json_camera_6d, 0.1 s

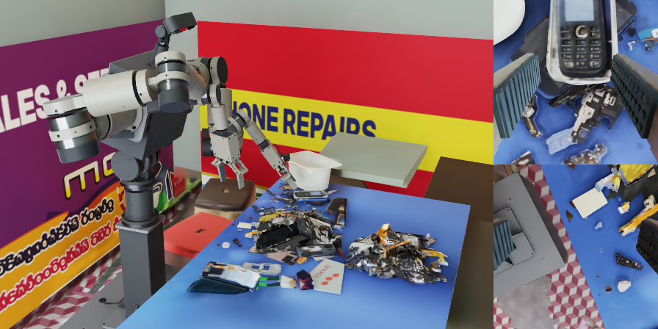R -46 62 1811, 15 87 47, 70 24 -67, 75. L 169 68 2059, 58 75 31, 5 34 -94, 48. Camera 833, 0 -94 -34
{"right": {"position": [-0.046, 0.062, 1.811], "rotation": [0.697, -0.432, 0.572, 0.701, 0.245, -0.669], "gripper": 0.075}, "left": {"position": [0.169, 0.068, 2.059], "rotation": [0.810, -0.563, -0.164, 0.050, 0.345, -0.937], "gripper": 0.048}}

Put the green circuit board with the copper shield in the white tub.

{"right": {"position": [-0.046, 0.062, 1.811], "rotation": [0.697, -0.433, 0.572, 0.702, 0.245, -0.669], "gripper": 0.076}, "left": {"position": [0.157, 0.066, 2.105], "rotation": [0.777, -0.629, 0.043, 0.313, 0.325, -0.892], "gripper": 0.048}}
